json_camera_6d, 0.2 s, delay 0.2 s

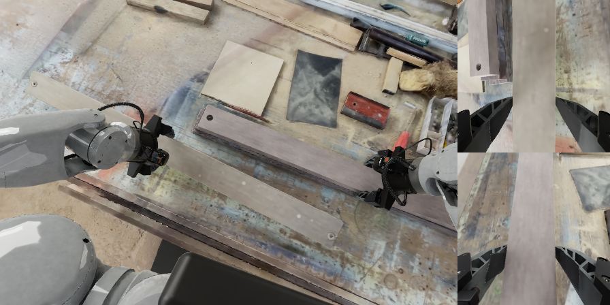R 333 70 816, -40 12 91, 39 -88 29, 73. L -161 -9 831, 32 7 94, -43 90 8, 66. Camera 835, 0 -32 -95
{"right": {"position": [0.333, 0.070, 0.816], "rotation": [-0.834, -0.464, -0.300, 0.385, -0.877, 0.287], "gripper": 0.073}, "left": {"position": [-0.161, -0.009, 0.831], "rotation": [0.842, 0.437, -0.317, -0.434, 0.897, 0.084], "gripper": 0.066}}

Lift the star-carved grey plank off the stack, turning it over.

{"right": {"position": [0.333, 0.073, 0.815], "rotation": [-0.835, -0.468, -0.289, 0.387, -0.874, 0.295], "gripper": 0.079}, "left": {"position": [-0.145, 0.001, 0.807], "rotation": [0.790, 0.518, -0.327, -0.402, 0.841, 0.362], "gripper": 0.047}}
